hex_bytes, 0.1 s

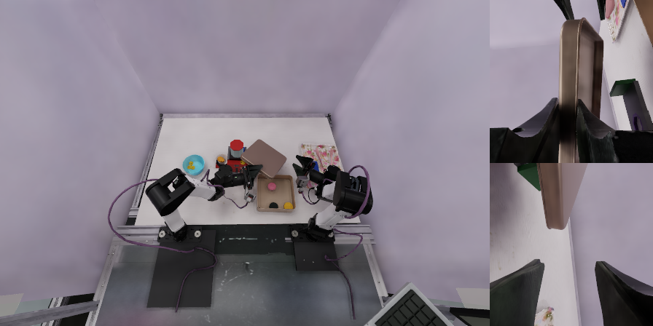R 266 825 496, -82 7 57, 12 -95 30, 48. L 77 779 429, 97 9 21, -10 99 5, 16. Camera 945, 1 86 51, 100 -1 0

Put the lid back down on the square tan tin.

8347E180B80A7FC80B6E6800800800800800800FFF
